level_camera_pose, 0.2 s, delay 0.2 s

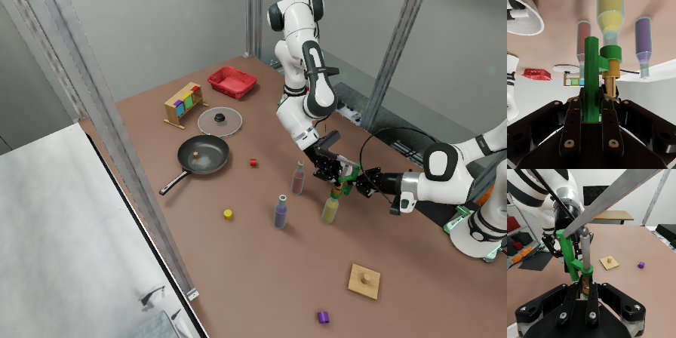R 310 855 667, 59 56 -58, -70 -1 -71, 16. L 358 847 670, -73 48 49, -55 1 -84, 21. Camera 1100, 0 76 65, 100 0 0
R578714417559556442430499429016 L589712418427548549445501416021

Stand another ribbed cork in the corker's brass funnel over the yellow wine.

R577716416559556442430500429000 L590712418427548549445501416000
